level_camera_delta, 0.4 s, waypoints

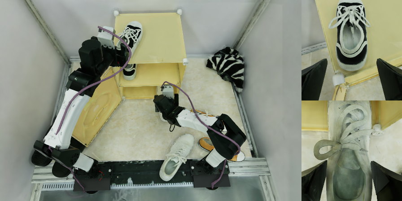R 88 911 461, 2 59 80, 100 -7 3, 76. L -143 562 537, 30 21 93, 95 0 -31, 85. Camera 996, 0 88 47, 100 0 0

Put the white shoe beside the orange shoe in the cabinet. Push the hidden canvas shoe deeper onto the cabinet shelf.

R478503522496496509464 L500500500500500500501
